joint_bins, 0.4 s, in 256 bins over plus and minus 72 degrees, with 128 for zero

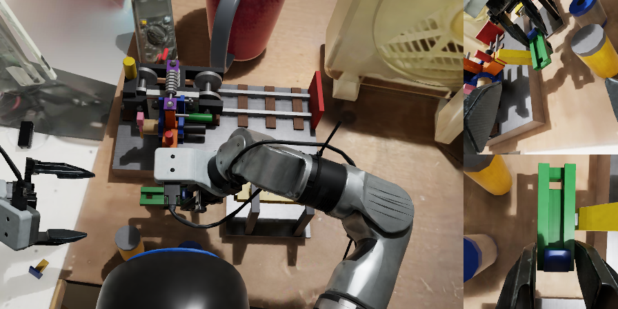R joints -90 -50 60 -15 59 64 40, 264 -1 65, 2 49 -87, 100 -1 2, 28. L joints -67 95 -85 9 -54 -65 -57, 237 140 105, 10 -92 -38, -73 19 -66, 81. Camera -3 -2 716, 46 -10 -88, -5 -99 9

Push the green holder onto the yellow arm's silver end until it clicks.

127 129 130 131 125 126 131 0 128 128 128 128 128 128 128 255
